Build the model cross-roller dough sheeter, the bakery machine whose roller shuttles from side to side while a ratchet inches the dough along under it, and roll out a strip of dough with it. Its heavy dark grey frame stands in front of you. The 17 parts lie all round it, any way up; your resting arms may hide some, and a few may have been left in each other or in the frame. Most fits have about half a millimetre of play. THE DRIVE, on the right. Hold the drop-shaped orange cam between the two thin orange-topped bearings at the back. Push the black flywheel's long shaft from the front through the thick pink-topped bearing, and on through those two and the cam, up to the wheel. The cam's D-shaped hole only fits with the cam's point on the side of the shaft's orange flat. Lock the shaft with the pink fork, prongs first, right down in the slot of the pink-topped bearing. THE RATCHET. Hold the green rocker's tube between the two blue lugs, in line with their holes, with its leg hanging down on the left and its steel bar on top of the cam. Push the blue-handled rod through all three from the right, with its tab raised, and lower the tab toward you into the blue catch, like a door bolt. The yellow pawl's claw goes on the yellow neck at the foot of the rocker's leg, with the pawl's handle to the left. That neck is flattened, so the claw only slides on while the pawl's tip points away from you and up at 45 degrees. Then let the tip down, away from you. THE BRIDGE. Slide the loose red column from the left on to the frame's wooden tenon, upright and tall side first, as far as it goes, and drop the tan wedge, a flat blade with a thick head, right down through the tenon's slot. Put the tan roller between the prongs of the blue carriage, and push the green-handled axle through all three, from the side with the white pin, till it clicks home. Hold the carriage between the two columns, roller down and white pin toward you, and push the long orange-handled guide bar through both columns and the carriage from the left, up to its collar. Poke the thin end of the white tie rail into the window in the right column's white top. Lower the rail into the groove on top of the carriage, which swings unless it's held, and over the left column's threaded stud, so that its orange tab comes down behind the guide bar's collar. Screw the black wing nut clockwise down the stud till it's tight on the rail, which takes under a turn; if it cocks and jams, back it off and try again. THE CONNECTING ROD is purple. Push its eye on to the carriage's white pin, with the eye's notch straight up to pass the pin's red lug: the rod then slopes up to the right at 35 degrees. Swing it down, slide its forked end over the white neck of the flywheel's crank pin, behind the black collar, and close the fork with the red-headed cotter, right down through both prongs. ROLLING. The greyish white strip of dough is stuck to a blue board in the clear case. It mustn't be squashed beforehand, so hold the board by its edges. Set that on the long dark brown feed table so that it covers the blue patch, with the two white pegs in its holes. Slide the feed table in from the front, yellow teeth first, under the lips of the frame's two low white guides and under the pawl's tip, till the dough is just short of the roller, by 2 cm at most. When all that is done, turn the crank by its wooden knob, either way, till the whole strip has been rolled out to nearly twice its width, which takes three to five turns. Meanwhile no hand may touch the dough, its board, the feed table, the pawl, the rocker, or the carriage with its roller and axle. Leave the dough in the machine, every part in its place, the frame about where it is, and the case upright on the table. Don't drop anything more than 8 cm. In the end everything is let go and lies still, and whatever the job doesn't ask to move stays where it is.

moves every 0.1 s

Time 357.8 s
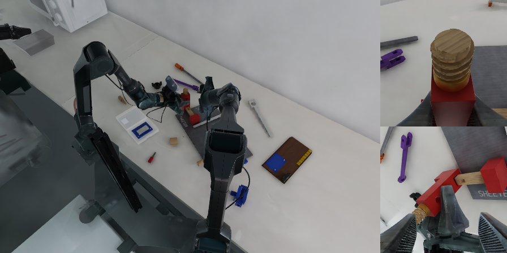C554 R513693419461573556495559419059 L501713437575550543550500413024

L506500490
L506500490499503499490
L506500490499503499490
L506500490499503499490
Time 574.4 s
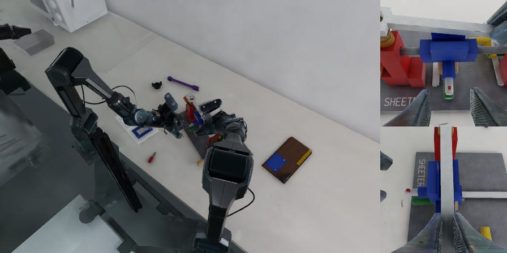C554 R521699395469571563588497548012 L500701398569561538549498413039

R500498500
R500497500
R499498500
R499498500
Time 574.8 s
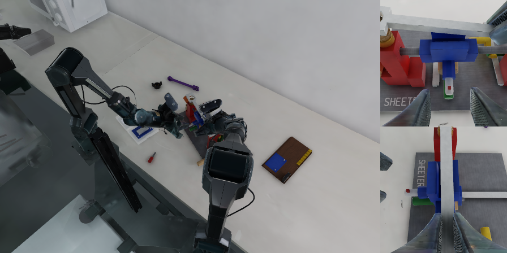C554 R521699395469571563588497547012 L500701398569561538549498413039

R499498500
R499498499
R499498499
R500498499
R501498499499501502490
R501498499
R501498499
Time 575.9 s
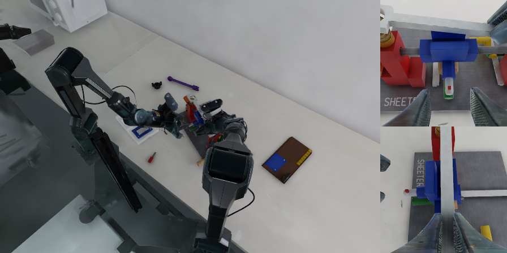C554 R521699395469572562589499546012 L500701398569561538549498413039

R501502499496500498490
R501504498496499497490
R500505498497499498490
R500504499498499498490
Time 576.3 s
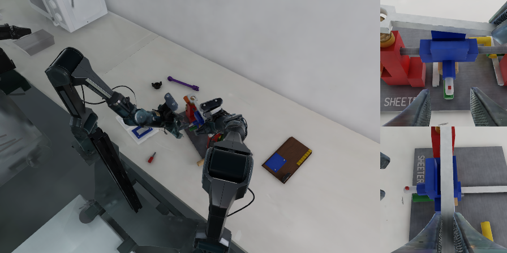C554 R521699394470574560589499546012 L500701398569561538549498413039

R499504499
R499503500
R499503500
R499503500
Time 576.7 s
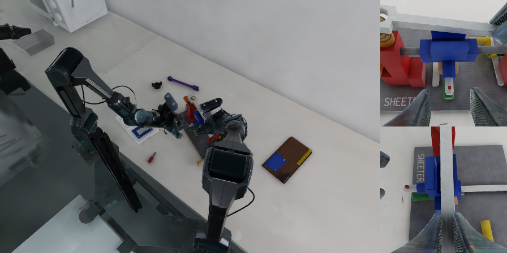C554 R521699394470575559589499546012 L500701398569561538549498413039

R499503500
R499502500
R499502500
R499502500
R500502500
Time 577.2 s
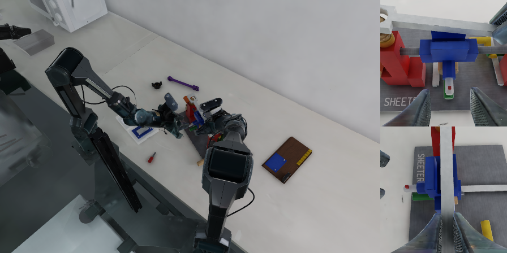C554 R521699394470575559589499546012 L500701398569561538549498413039

R500502500
hold
R501502500
R500500501
R499498501501500500490
R498497502
R498495502503500500490
R498496502
R498496502
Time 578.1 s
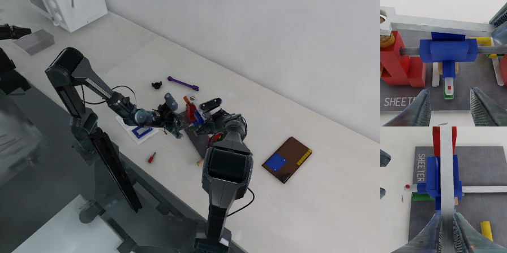C554 R521699394470575559588498547012 L500701398569561538549498413039

R499496501
R499496501
R499496501
R499496501
R499496501
R499496501
R499496501
R499496501
R499496501
R499496501
R499496501
R499496502
R499497503501502502490
R499496503501502502490
R499496503501502502490
R499496503501502502490
R499496503501502502490
R499497503
R499497503500502501490
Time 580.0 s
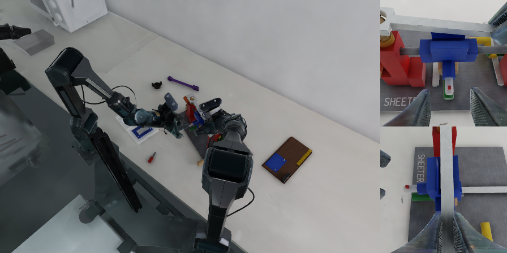C554 R521699394470574560588498547012 L500701398569561538549498413039

R500498502498501500490
R500499502497501499490
R500499501497501499490
hold
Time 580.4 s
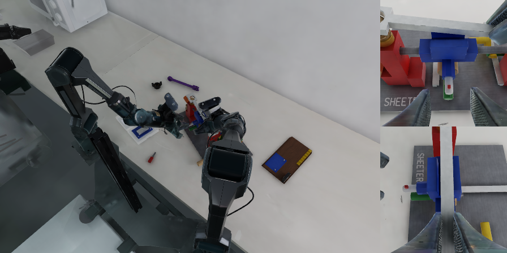C554 R521699395472576558589498546012 L500701398569561538549498413039

hold
hold
hold
R500498502501500502490 L505505502502500496500
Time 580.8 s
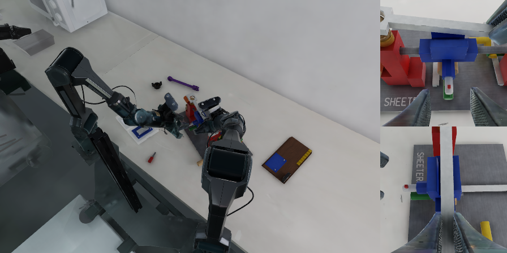C554 R521699395472577558589498546012 L500702398570561538549498413039

R501497503503500504490 L510510505504501493500
R500497503503500504490 L513514507505501490500
R499497502502500503490 L515514508506500489500
R500498501 L515513509505500489500
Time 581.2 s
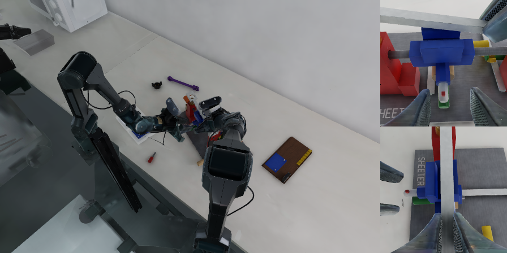C554 R520699396470575559589500546012 L504706398575553539547498412039

R501498500 L514510510504499490500
R501498499 L510507509503499493500
R500498499 L509505508502499496500
L508504509
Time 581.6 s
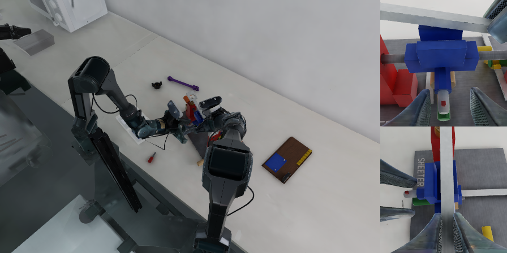C554 R520699396469574559589500545012 L507710400578548540546498411039

L509503509
L510501508
L511501507
L511501507
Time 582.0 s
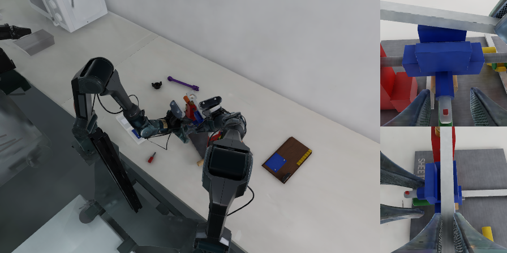C554 R520698396469574559589500546012 L509711401578548540546498411039

L509501507
L506500506
L504499505
L503498504
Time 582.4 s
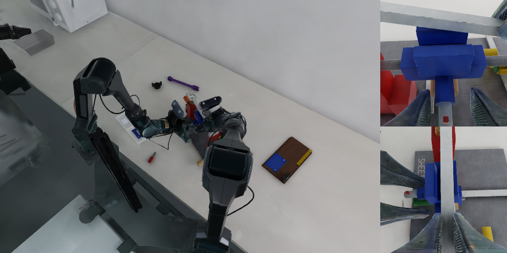C554 R520698396469574559589500546012 L510712402578547540546498411039

L503498504
L503498503
L502499503
L501499502
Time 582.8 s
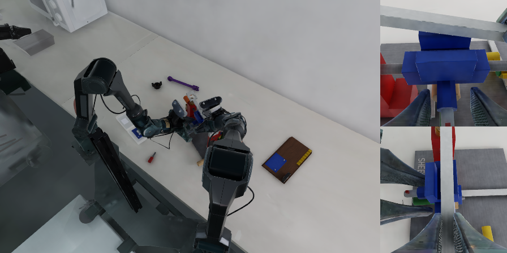C554 R521698396469574559589500546012 L511711403579547541547498412039

hold
hold
hold
L500500500500500500461
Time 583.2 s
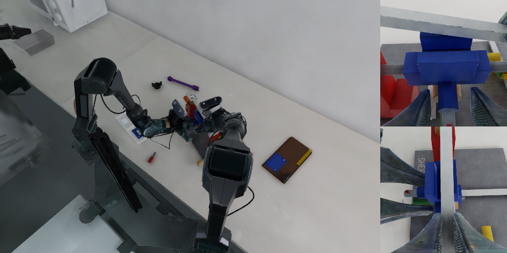C554 R521698396469574559589500546012 L511711403579546541547498412031

L500500500500500500461
L500500500500500500476
L500500499500500500485
L500500499500500500485
L500500500500500500485
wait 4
R501500500 L500500500499500501490
R501500499500499499490 L500499500499500503490
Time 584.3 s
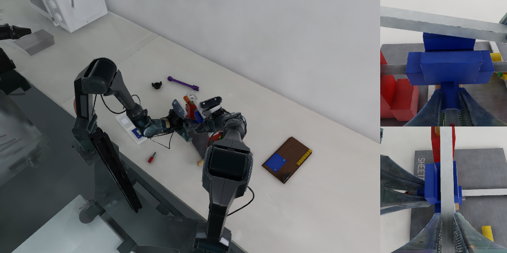C554 R521699396469574559589500546012 L511711403578547541547498412016

R501500498 L499499499498500504490
R502500497500498498490 L499499498497500506490
R502500497 L499499498497500506490
L499499498497500506490
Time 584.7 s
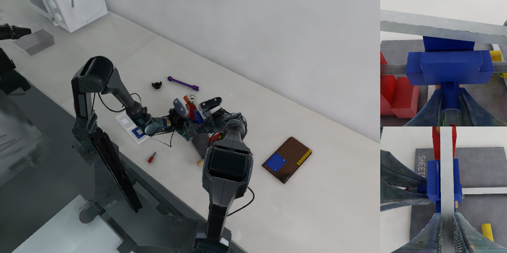C554 R521699395469575559589500546012 L511711403576551540548498412016

L499499498497500506490
L499499499497500506490
L499499498496501506490
L500499498496501505490
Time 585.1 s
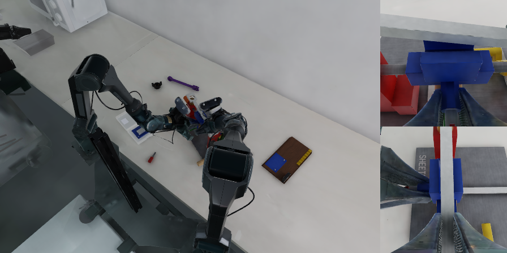C554 R521699395469575559588499547012 L511710403573556539548498413016

L499499498496500505490
L499499498497500505490
L499499498498500504490
L500500498498501503490
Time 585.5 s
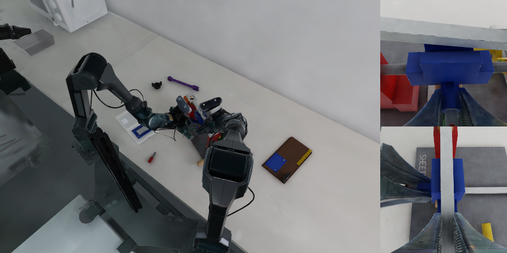C554 R521699395469575559588499547012 L510710403570560538549498413016

hold
hold
hold
hold
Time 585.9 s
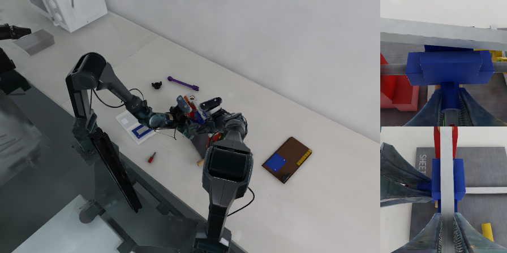C554 R521699395469575559588499547012 L510710403570561537549498413016

hold
hold
hold
R500499501 L500500499500500499490
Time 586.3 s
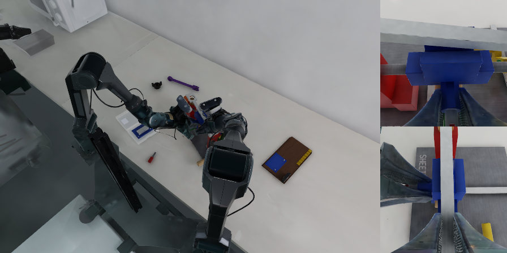C554 R521699395469575559588499547012 L510710403570561537548498413016

L500500500
L500501500501500498490
L499501501502500497490
L500501502502499496490
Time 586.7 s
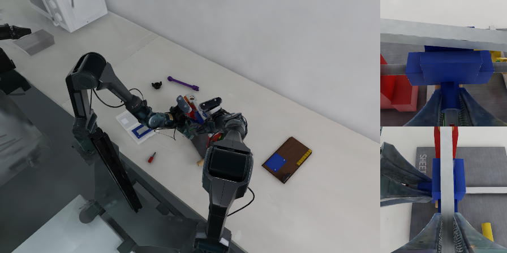C554 R521699395469575559588499548012 L511710403571560537548497412016

L500501501502499496490
R500500502499501499490 L499501501502499497490
R500500501498501499490
R500501501497500498490
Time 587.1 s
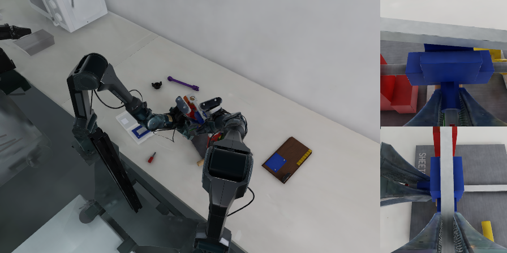C554 R521699394470576557588500547012 L511710403572558538548497412016

R499501502497500498490
R499501502497500498490
R499502502497500498490
R499502502497500498490
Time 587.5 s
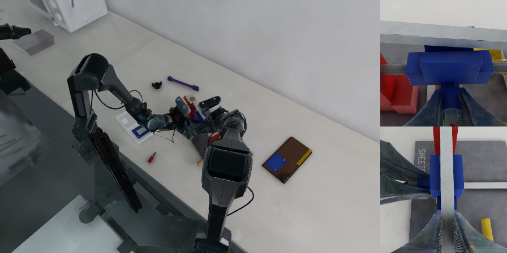C554 R521699394472579555588499547012 L511710403572557538548497413016

R499502502
R499502502
R499502502
R499502502
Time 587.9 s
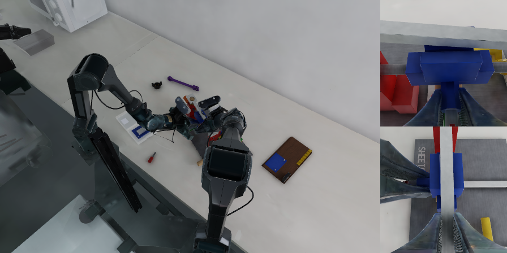C554 R521699394472579554588499547012 L510710403572557539549498413016

R499502502
R500502502
hold
hold
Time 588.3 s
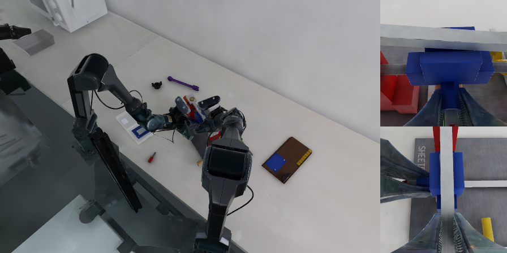C554 R521699394472580553588499547012 L510710403572557539549498413016

hold
R500500501
R500500502499500499490
R500500502497500498490
R500501501495501497490
R500502500494500497490
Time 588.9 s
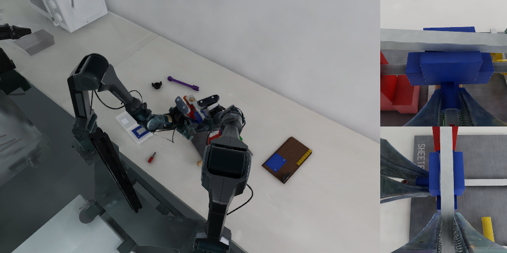C554 R521699395474582550588499547012 L510710403572557539549498413016

R500502500494500497490
R500504500494500496490
R500505500494500496490
R501505500495500497490
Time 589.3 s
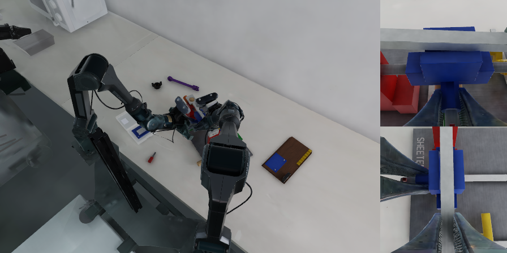C554 R521699395476586545588499547012 L510710403572557539549498413016

R500505500497500498490
R500505500
R500505500
R500505500
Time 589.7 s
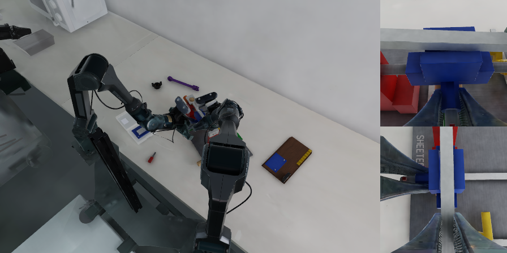C554 R521699395477587544588499547012 L510710403572557539549498413016

R500505500
R501504500
R501504500
R500504500
R500504500
R500504500
R501504500
R501503500
R501503500
R501503500
R500503500
R500503500
R500502500
R501502500
R501503500
R501503500
R500502500
R500501500500500500514
R500499500501500501514
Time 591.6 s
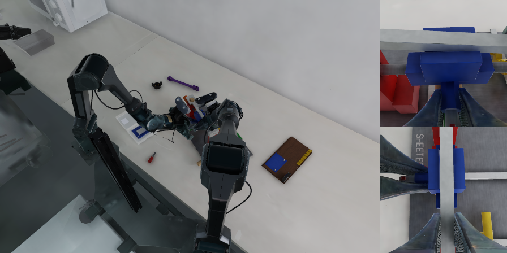C554 R521701395478587544588498547018 L510710403572557539549498413016

R500499499501500501511
R498495497
R497494496
R497494496
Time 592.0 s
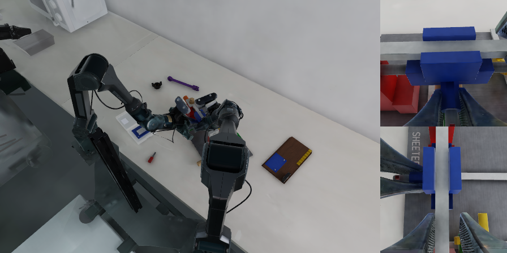C554 R522701396479587544588497548024 L510710403572557539549498413016

R497494496
R497494496
R498495496
R498496496
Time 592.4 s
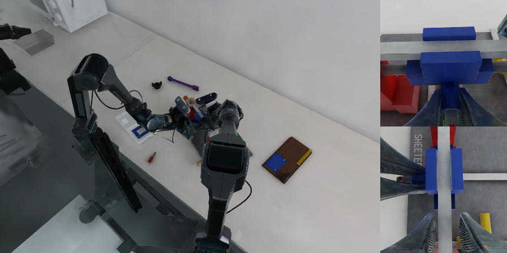C554 R521700395477587545588499547024 L510710403572557539549498413016

R499498498
hold
hold
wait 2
L501500500500500500514
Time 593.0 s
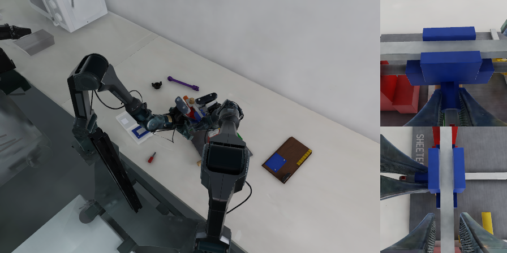C554 R521700395477587544588499547024 L510710403572557539549498413017

L501500500500500500514
L501500500500500500511
hold
hold
hold
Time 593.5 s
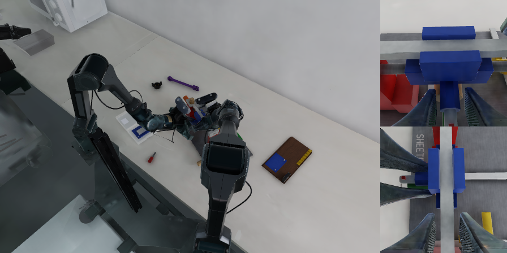C554 R521700395477587544588499548024 L510711403572557538548498413028

R503489494 L491492495501500500540
R506478489 L481485490501500500540
R509469484500501500500 L473480490499500500531
R511467481500502499500 L470479493497499501511
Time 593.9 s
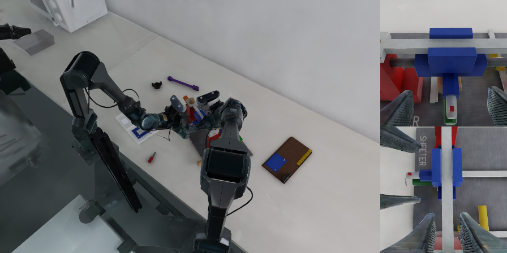C554 R522693391476586545588499548024 L505706401572557539550496414072

R511467479501509499500 L473484510490496501500
R511467477502516499500 L477489523485495500500
R508478482501515499500 L484495523486496500500
R507482481501515500500 L484496526486496500500
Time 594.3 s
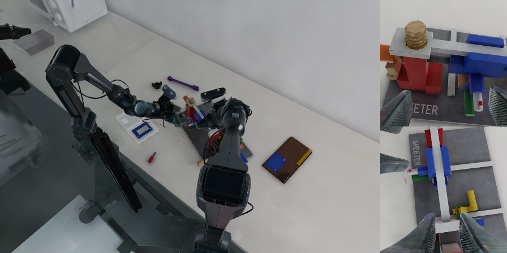C554 R526682385484585550594497535024 L499701408570562535556483419073

R505484480502515500500 L483495528485496501500
R504483481503515500500 L482495529485495501500
R505482481505516499500 L479496528486495503500
R505481482506515499500 L478494529487494503500
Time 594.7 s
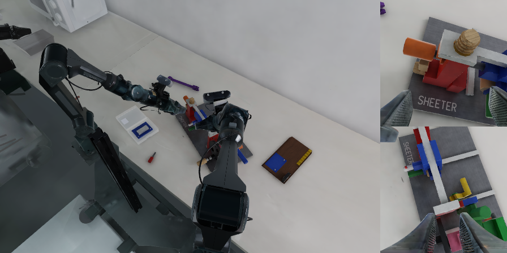C554 R527676377492584554598497518024 L493700418566569530563471428073

R506480480507516499500 L476493531487494504500
R504486488505511499500 L483495521492497503500
R506486487505511499500 L481496519493496505500
R507484485506512499500 L477497522492495507500
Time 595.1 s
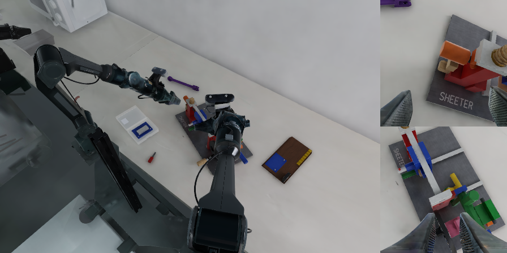C554 R529671371501581559600496504024 L486699427561575526569466436073

R509481482507514499500 L472498527491492509500
R510481484508515500500 L470499529491490511500
R511482485507515500500 L469500529491488512500
R509487490505512500500 L475501523494490511500
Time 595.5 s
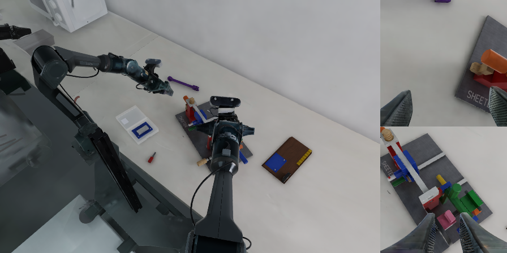C554 R532665365511576564599496487024 L477698437549583525580468449073

R505493495503507500500 L477505524494488512500
R502498499 L477508527493485513500
L478510530493481514500
L479511532494479514500
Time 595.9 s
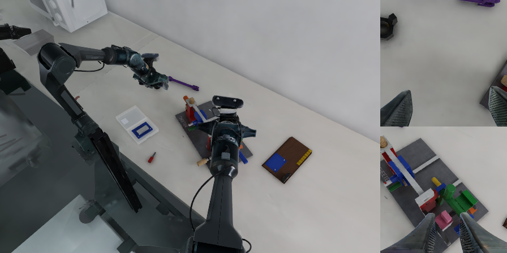C554 R533663364514575565598497483024 L470700446533591526591476466073

L482512531496477513500
L485513530497477513500
L488514530499476511500
L490515528501476510500
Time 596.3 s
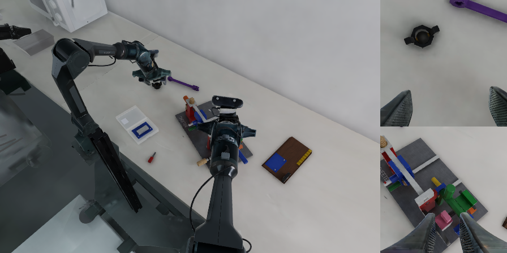C554 R533663364514575564598496483024 L467704456514595529599488492073

L492511519501483507500
L494510516502485506500
L496509514502488505500
L497509514503488505500
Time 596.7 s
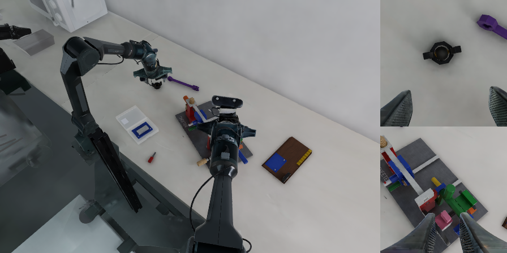C554 R533663364514575564598496483024 L465708462503595533599494510073

L498507511502490504500
L499506508502492504500
L499505506502494503500
L499505505502494503500
